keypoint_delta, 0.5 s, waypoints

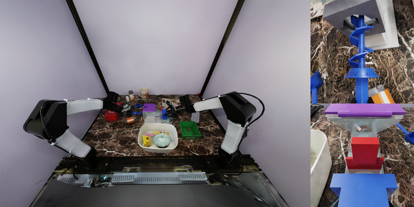R 82 526 492, -92 39 2, 2 -1 100, 42. L -202 526 494, 66 69 28, -2 39 -92, 12. Camera 643, 0 65 76, 100 0 0

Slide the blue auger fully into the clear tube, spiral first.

R500500500500500511500500489 L500500502498496517497504494
